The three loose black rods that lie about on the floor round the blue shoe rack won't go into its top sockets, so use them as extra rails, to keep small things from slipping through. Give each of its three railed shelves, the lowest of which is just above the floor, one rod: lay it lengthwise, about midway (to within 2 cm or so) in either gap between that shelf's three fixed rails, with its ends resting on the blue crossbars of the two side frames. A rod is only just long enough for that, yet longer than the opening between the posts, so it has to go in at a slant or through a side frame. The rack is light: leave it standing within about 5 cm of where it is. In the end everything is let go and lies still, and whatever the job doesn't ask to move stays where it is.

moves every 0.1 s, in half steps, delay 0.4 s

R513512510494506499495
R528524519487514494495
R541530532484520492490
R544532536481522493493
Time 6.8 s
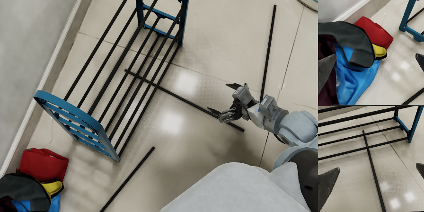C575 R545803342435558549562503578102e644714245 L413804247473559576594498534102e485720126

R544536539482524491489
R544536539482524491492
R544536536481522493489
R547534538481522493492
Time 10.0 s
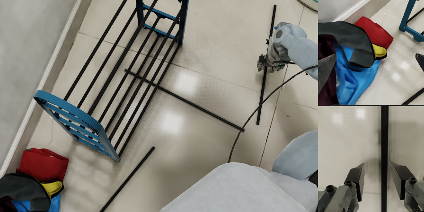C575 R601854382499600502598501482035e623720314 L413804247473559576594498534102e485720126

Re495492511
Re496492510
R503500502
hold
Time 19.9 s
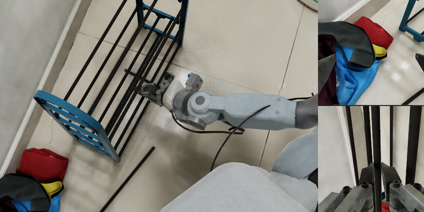C575 R478812350429560537554580473016e616734307 L413804247473559576594498534102e485720126

R539488493510480487500
R526508500510472483500
R526518511513470480500
R527520517513472480500
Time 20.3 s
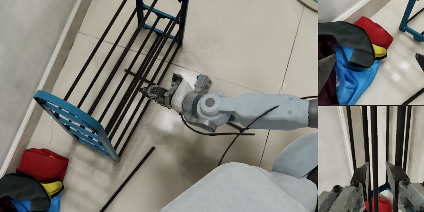C575 R486807346429561535556579476025e622728307 L413804247473559576594498534102e485720126

R527520514513472480500
R527520514513472480500
R527520514513472480500e498490511
R526520516514472481500e496494510
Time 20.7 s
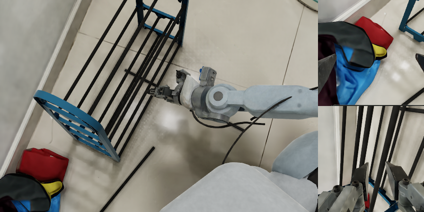C575 R492809346431567526569572495025e625720312 L413804247473559576594498534102e485720126

R525518517514474481505
R527518517513474480505
R527518514513472480500
R527518517514472481500
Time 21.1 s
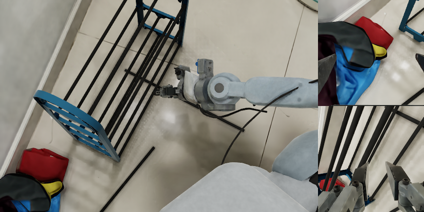C575 R497814347437575518577561517025e624717315 L413804247473559576594498534102e485720126

R526520516514472481500
R527520514513472480500
R524520515511472481500
R522520514511472481500
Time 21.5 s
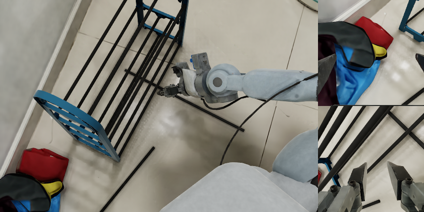C575 R502818349445582513579547540029e623715318 L413804247473559576594498534102e485720126

R522536511511474481500
R519550511513474482500
R519562507509478485500
R516564508506482487500e466508521
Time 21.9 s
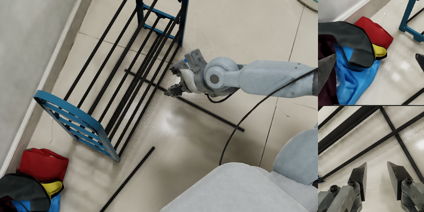C575 R508823351455589510574531560030e620715321 L413804247473559576594498534102e485720126

R518566509507484488500e464504525
R521564515509484489500
R523560512507486488500
R522548514506488490500
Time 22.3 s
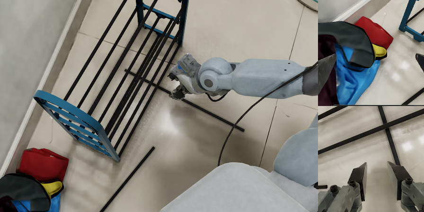C575 R512833352464593509564517575030e615718323 L413804247473559576594498534102e485720126

R517536510504490493500
R512520507503494495500e482492517
R507516507503496495500e481488519
R508514510503494495500
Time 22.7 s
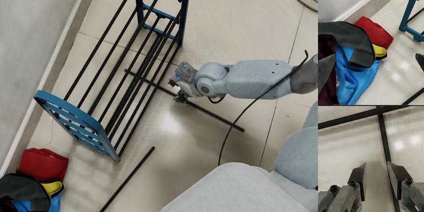C575 R516846353471595511556508582030e609720326 L413804247473559576594498534102e485720126

R511516509502494497500
R509512508504496498500
R507510507504496498500
R504510505502496497500e484490514
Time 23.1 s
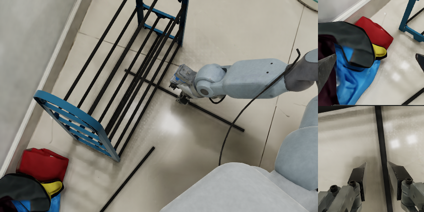C575 R519851354474596511552504585030e605720329 L413804247473559576594498534102e485720126

R506512506502496497500e482488517
R504510509504496498500
R504506505
hold
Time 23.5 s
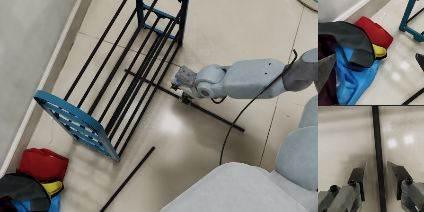C575 R521854355476596511549502587030e604720329 L413804247473559576594498534102e485720126

R497498505
R497498505
R497498505
hold
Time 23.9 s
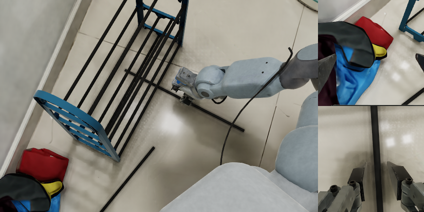C575 R522856355478597512547500588030e602719331 L413804247473559576594498534102e485720126

hold
hold
hold
hold
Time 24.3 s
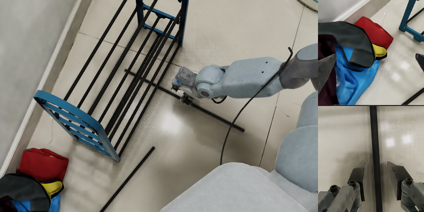C575 R522856356477597512547500588030e602719331 L413804247473559576594498534102e485720126

R501504498
R504510498
R505512496
R509516494
R508516495e489498507
R508512495e489494510
R504508500
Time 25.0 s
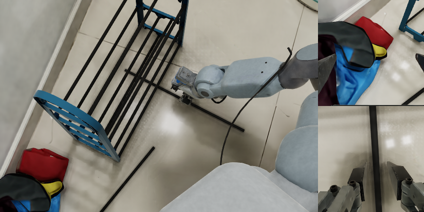C575 R521856356477596513547500588030e601719331 L413804247473559576594498534102e485720126

R500508500
R501510498
R501512498
R504512498
